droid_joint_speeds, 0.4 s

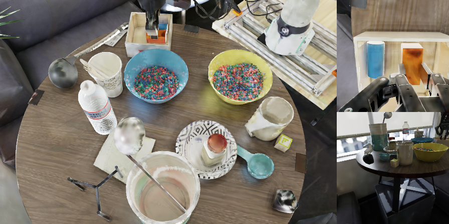R joints -7 2 -14 -115 -2 116 27, 517 -204 62, -3 -1 -100, 73 68 -3, 28. Camera 892 263 679, -32 -34 -89, -73 68 0

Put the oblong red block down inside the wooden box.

[0.00, 0.04, 0.00, -0.04, 0.02, 0.08, -0.02, 1.00]
